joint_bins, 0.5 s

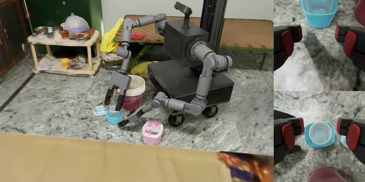R joints -10 89 138 63 -111 28 56, 565 -80 168, 41 23 -88, 51 -86 1, 106. L joints -96 -87 141 -84 -16 42 11, 491 8 60, 35 -59 -72, -86 -51 0, 106. Camera 911 1474 1402, -28 -78 -56, -94 34 0

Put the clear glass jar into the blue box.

130 127 129 130 130 129 127 254 128 128 128 128 128 128 128 255
